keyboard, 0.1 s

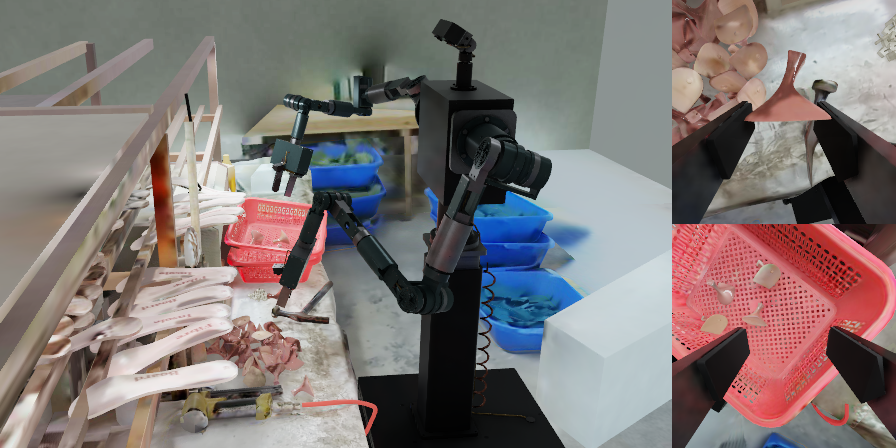R -175 671 2158, -28 94 -21, -62 0 79, 64. L -132 790 1616, -34 94 5, 15 0 99, 47. Camera 882, 0 34 94, 100 0 0

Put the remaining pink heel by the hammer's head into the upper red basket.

L> a3 r2 w7 e2 j1 x4
